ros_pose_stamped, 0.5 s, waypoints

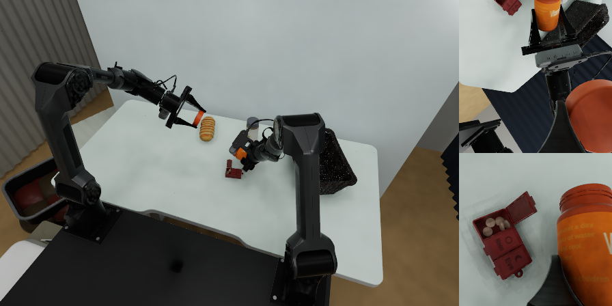R 432 -53 67, 48 38 -79, 87 -31 38, 54. L 356 111 271, 19 -81 -55, 76 -24 60, 52. Camera -296 -210 846, 67 22 -72, 31 -95 1
right_pose: {position: {x: 0.4323, y: -0.0532, z: 0.0672}, orientation: {x: -0.741, y: -0.587, z: -0.326, w: 0.001}}
right_gripper: {position: 0.0542}
left_pose: {position: {x: 0.3561, y: 0.1113, z: 0.2707}, orientation: {x: 0.777, y: 0.416, z: -0.125, w: 0.456}}
left_gripper: {position: 0.0523}

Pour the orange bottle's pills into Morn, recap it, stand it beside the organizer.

right_pose: {position: {x: 0.4319, y: -0.0467, z: 0.0711}, orientation: {x: -0.729, y: -0.596, z: -0.337, w: 0.011}}
right_gripper: {position: 0.0137}
left_pose: {position: {x: 0.3560, y: 0.1113, z: 0.2706}, orientation: {x: 0.777, y: 0.416, z: -0.125, w: 0.456}}
left_gripper: {position: 0.0427}
